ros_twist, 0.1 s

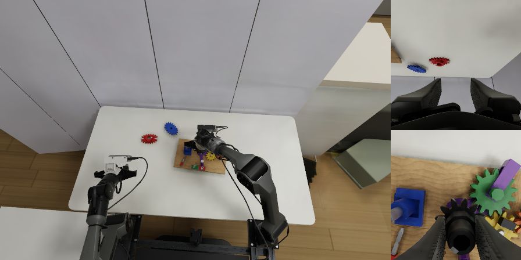R 374 -22 88, 28 0 -96, 2 -100 0, 28. L 221 325 185, 68 4 -74, -6 100 1, 44. Camera -95 6 1091, 49 0 -87, 3 -100 1

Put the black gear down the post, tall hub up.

right_twist: {linear: {x: -0.001, y: 0.007, z: -0.021}, angular: {x: 0.00, y: 0.00, z: 0.00}}
right_gripper: {position: 0.000}
left_twist: {linear: {x: 0.000, y: 0.000, z: 0.000}, angular: {x: 0.00, y: 0.00, z: 0.00}}
left_gripper: {position: 0.044}
